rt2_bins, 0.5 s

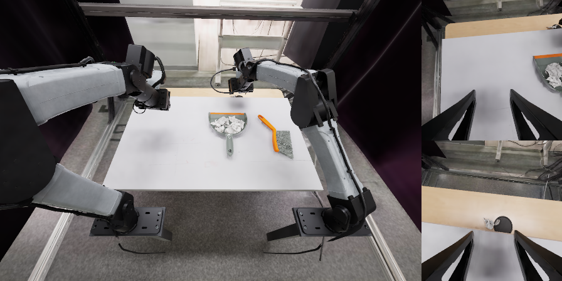R 594 -74 49, 59 7 -81, 14 -99 1, 67. L 376 250 144, 56 -5 -83, -9 -100 0, 57. Camera -83 65 553, 58 -1 -81, 0 -100 1

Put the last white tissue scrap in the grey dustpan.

0 141 128 104 128 129 128 83 128 128 128 128 128 128 104
